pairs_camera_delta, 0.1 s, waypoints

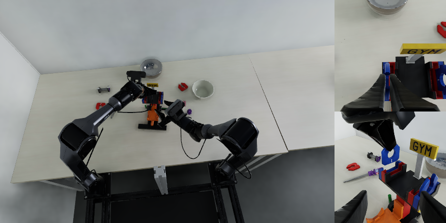R -27 -22 934, -70 -48 53, 69 -63 35, 60. L -126 -102 952, 6 -10 99, 100 7 -5, 5. Camera 998, -1 -47 -88

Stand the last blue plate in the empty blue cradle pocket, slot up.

R: position x=+0 y=+0 z=-1 rotation rx=+0.1 ry=+0.3 rz=+0.1 grip=+1 | L: position x=+2 y=-1 z=+3 rotation rx=+0.6 ry=+0.4 rz=-0.2 grip=-5
